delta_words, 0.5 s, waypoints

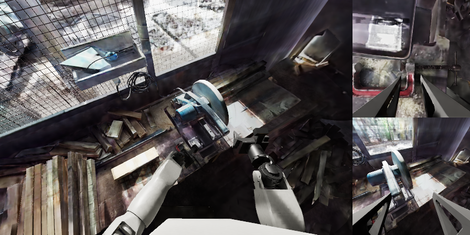R 305 589 292, 0 35 94, 100 1 0, 89. L 75 934 285, 38 88 28, 60 0 -80, 41. Base. Camera 949, -1 84 54, 100 1 0

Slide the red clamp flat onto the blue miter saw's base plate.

L left 1 up 2 near 5 tipnear 2 close 41 B500500500
